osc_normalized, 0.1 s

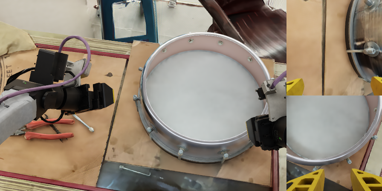R 297 -207 210, 52 22 -82, 36 -93 -2, 31. L 366 178 104, 39 -52 -76, 0 -83 56, 77. Camera -34 -10 888, 48 8 -87, 12 -99 -3

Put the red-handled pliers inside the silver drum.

[-0.087, 0.022, 0.009, 0.015, -0.070, 0.047, 0.42, -0.041, 0.077, 0.006, 0.063, 0.091, 0.151, -0.70]
